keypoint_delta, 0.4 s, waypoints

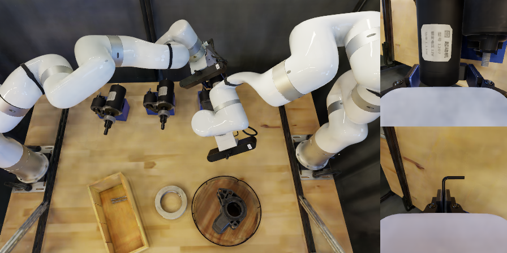R 163 906 440, 46 80 38, -84 53 -11, 3. L 93 903 641, 48 87 -10, -87 46 -16, 77. Camera 998, -1 90 43, 100 1 0

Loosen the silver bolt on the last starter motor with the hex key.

R482513499526475504537476505 L501499498536481506464518493
